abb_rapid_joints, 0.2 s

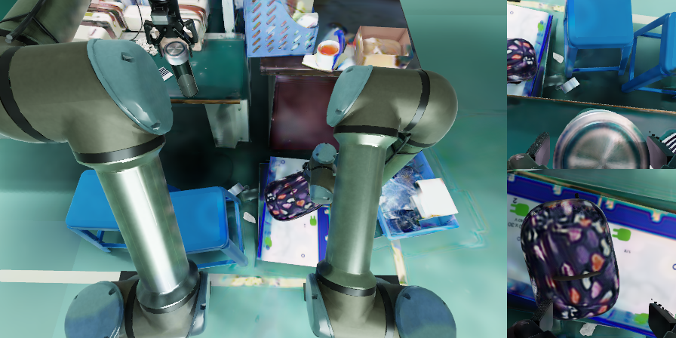R joints 83 -27 123 -186 -90 -105, 450 -223 495, -1 0 -100, -99 -17 1, 87. L joints -83 -129 -58 -93 92 2, 721 267 961, -17 3 -98, -9 99 4, 88. Camera 71 7 1531, 40 1 -91, 1 -100 -1
T_ROB_R: MoveAbsJ [83.5,-27.4,122.5,-185.5,-89.9,-105.4], vmax, fine, tool0;
T_ROB_R: g_MoveTo 87.1;
T_ROB_L: MoveAbsJ [-82.8,-129.3,-58.0,-92.6,92.2,1.6], vmax, fine, tool0;
T_ROB_L: g_MoveTo 87.6;

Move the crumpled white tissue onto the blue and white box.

T_ROB_R: g_MoveTo 87.2;
T_ROB_L: MoveAbsJ [-82.8,-128.8,-55.8,-95.3,92.3,1.6], vmax, fine, tool0;
